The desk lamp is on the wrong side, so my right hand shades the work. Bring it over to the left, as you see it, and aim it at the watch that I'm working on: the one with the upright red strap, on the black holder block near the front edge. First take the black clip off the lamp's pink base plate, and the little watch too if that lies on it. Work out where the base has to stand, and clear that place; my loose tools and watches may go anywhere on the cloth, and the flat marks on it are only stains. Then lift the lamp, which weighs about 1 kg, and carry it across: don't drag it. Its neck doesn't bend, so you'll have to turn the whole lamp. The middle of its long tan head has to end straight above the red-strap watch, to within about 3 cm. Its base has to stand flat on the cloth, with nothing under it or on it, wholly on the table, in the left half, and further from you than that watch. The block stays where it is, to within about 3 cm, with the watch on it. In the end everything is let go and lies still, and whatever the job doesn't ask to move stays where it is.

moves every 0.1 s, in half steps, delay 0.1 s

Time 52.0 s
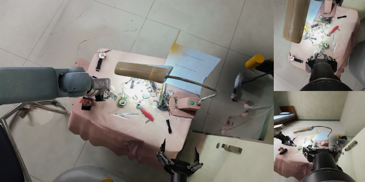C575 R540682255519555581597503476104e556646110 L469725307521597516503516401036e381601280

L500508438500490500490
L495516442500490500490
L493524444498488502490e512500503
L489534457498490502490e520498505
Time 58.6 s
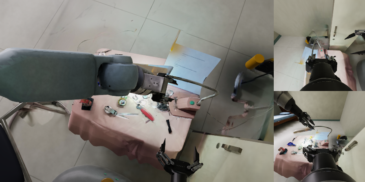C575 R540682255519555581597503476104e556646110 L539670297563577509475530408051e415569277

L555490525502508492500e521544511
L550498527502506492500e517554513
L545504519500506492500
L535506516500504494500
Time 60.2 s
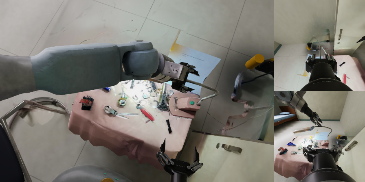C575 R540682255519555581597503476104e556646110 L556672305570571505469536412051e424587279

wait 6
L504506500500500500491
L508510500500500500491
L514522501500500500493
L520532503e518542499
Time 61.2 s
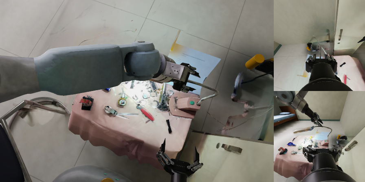C575 R540682255519555581597503476104e556646110 L558674305570571504469536412043e426589279

L526542504e524554497
L530544502
L528538504
L524532505
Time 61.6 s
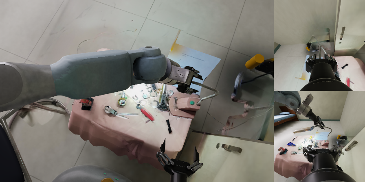C575 R540682255519555581597503476104e556646110 L564682305570571504469536412043e430597278

L516522507
L508516504e506530496
L502508504500500500460e498524500
L502502500496500498460
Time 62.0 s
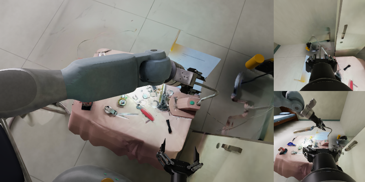C575 R540682255519555581597503476104e556646110 L566685305570571504468536412032e434601276

L498498504498500500469
L498500504500498500489
L498500502500500500492
L498500500500500500492
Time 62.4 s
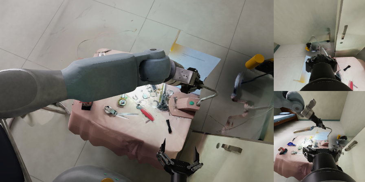C575 R540682255519555581597503476104e556646110 L566685306571571504469536412010e434602276

L498500500500500500492
L502494504
L504488504
L506472506
L508454506504498500492
L508438500508500496492e477486509
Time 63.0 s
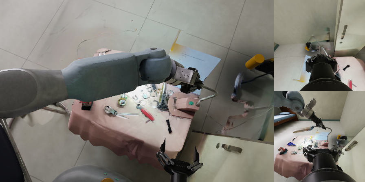C575 R540682255519555581597503476104e556646110 L565684305569573504468535412010e432601277

L506426494511500491492e463488514
L503432486509500489492
L499444478511502491492
L503452482508502492492
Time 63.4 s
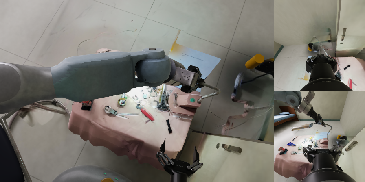C575 R540682255519555581597503476104e556646110 L564675304571570509469542415010e428599279

L505458488504500494492
L506468498
L508474504e494502502
L510476507e496504502
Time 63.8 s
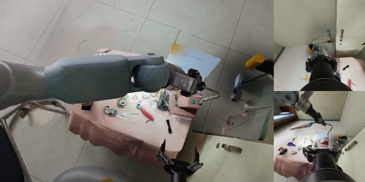C575 R540682255519555581597503476104e556646110 L564673302572569510469544416010e425598279

L508478504
L506482504
L506482504
L508480504
L508480504
L504480506
L501480510502498496492
L491480513502492496492
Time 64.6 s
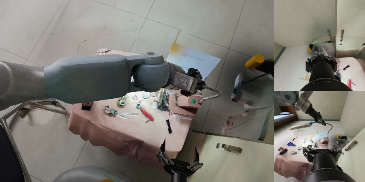C575 R540682255519555581597503476104e556646110 L563673302572569510470544415010e424598280

L487480517502490496492
L477480519500488496492
L473480522500484496492
L464480526502482496492
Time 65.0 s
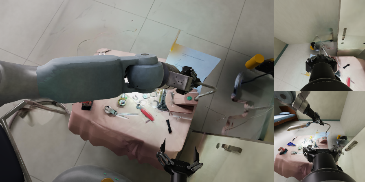C575 R540682255519555581597503476104e556646110 L557673306570569517478544413010e419599281

L462480528502480496492
L460480528500480496492
L460480528500480494492
L460478528502480494492
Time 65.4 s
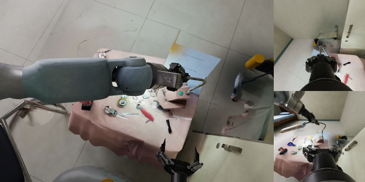C575 R540682255519555581597503476104e556646110 L548673312567569528491544411010e411599282

L458478530502478496492e468480502
L460478528502480496492e474470502
L458476530504482498492
L456476535504478498492
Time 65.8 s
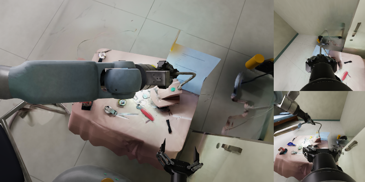C575 R540682255519555581597503476104e556646110 L538673317562569537505544410010e404599282

L456478537504478496492
L462478532502480494492e476480499
L460480528500480496492e480470499
L456478533504480498492
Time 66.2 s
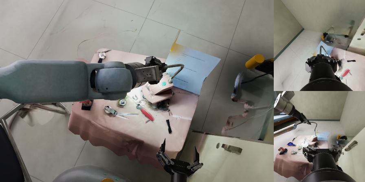C575 R540682255519555581597503476104e556646110 L528673322555569546519543412010e399598282

L456474539506478496492
L456476539504478496492
L460480532502480496492e488474499
L460480532502480498492e492464498
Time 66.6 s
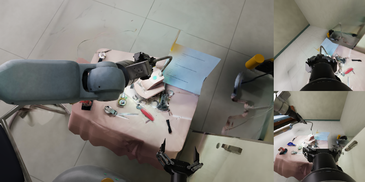C575 R540682255519555581597503476104e556646110 L517673329548569554533543416010e395597282

L456474537506478498492
L453474541506478498492
L456478537504478496492e488478497
L458480534504478496492e494470498
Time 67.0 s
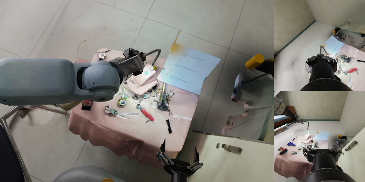C575 R540682255519555581597503476104e556646110 L507673335538569561545544422009e392594282

L456476537506480498492
L455474541506478498492
L453478541504478498492
L456478537504478496492e498468496
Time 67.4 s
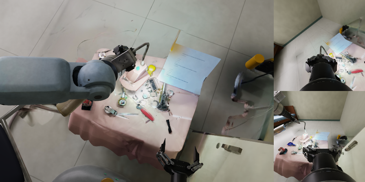C575 R540682255519555581597503476104e556646110 L498673340528569567556545430009e391591281

L454478539504478496492e500462496
L451474543506478500492
L453474543506478498492
L453478543504478498492
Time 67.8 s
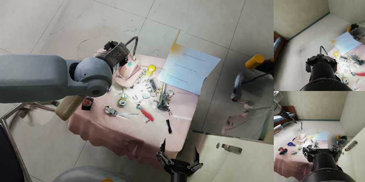C575 R540682255519555581597503476104e556646110 L488673346518569570566545440009e391588281

L451478541504476498492e500478498
L456484537504478496492e502476498
L460484538504482498492
L464488536502486496492
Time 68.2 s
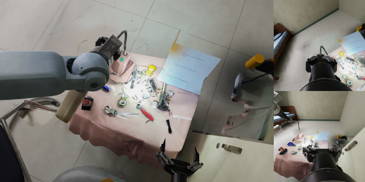C575 R540682255519555581597503476104e556646110 L479674351508569572574544449009e390586281

L468492534502488496492
L472502528500490494492
L481508521498494494492
L489504515500498494492e496486498
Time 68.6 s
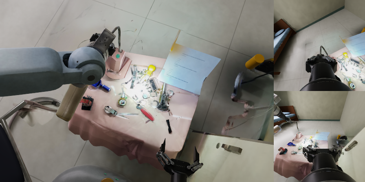C575 R540682255519555581597503476104e556646110 L473676355506571571578541453009e388587281

L493498516502498494492e500484498
L493494518502498496492
L497492516
L497490516502498496492
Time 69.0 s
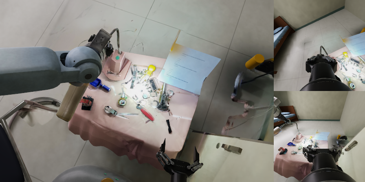C575 R540682255519555581597503476104e556646110 L472679356507571570579538453009e387587280

L495494514
L497496514500500496492
L497494514
L495492514e502486498
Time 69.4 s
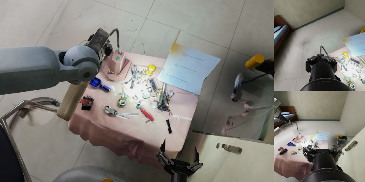C575 R540682255519555581597503476104e556646110 L472681356508572569580536452009e387587280

L497490512502498496492e504484498
L501484512
L505478512
L503478512
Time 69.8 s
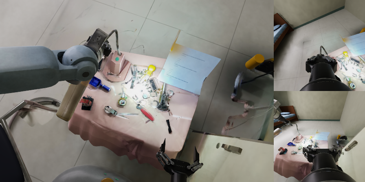C575 R540682255519555581597503476104e556646110 L471683356509573568580535452009e387586280

L503480512
L503480512
L503480512
L503480512
L503480512
L503482510
L502488504
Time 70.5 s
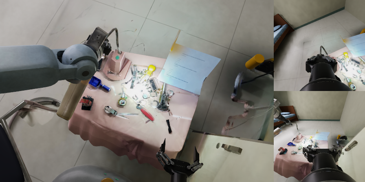C575 R540682255519555581597503476104e556646110 L471681358509572569581536453009e387585280

L502494502
L502496502
L502496500
L500498500
L500502498
L498506496
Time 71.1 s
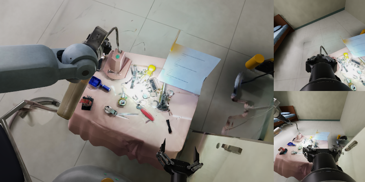C575 R540682255519555581597503476104e556646110 L471680358509572569581535453009e387585280

L496512494
L494514492
L494514492
L494514492
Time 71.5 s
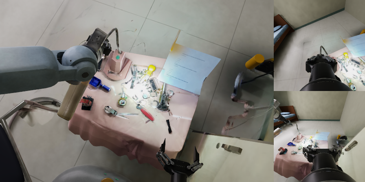C575 R540682255519555581597503476104e556646110 L471682357509571569581535453009e387586280

L496512494
L496514494
L496514494
L496510494
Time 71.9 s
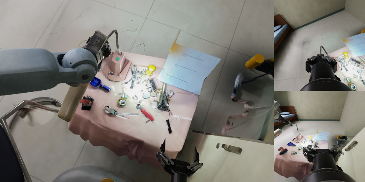C575 R540682255519555581597503476104e556646110 L470684356509571569581535453009e386587280

L496510492
L494512492
L494512494
L494512494
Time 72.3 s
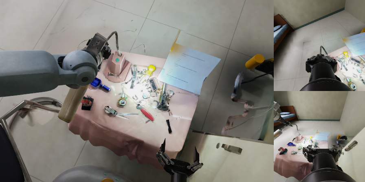C575 R540682255519555581597503476104e556646110 L470685355509571569581535453009e386587280

L494514492
L494514492
L493518490
L493522488
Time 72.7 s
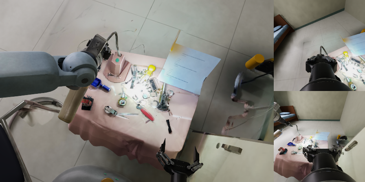C575 R540682255519555581597503476104e556646110 L470685355510570570581535453010e386588280

L493522488
L491526485
L489530483
L489530483
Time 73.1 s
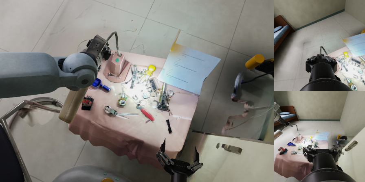C575 R540682255519555581597503476104e556646110 L470685355510569571581536454010e386588280

L500500500500500500492
hold
L498506496
L498506496
L498506496498500500531
L498506498500500500531
L496506498500500502526
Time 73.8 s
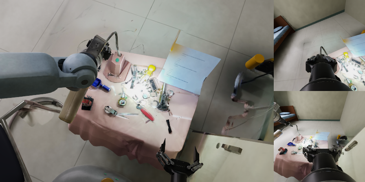C575 R540682255519555581597503476104e556646110 L471684356510569572582535454031e386588280

L496510494498500502509
L496512494
L496512494
L496512494
